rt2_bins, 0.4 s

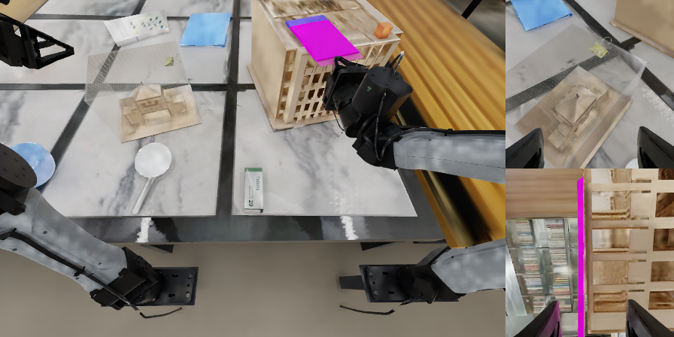R 457 -137 268, 100 4 -1, -1 0 -100, 44. L 426 466 341, 72 -43 -54, -52 -85 -1, 62. Camera 5 75 574, 49 -2 -87, -1 -100 1

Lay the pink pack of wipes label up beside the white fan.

0 151 129 127 128 131 129 146 128 128 128 128 128 128 91
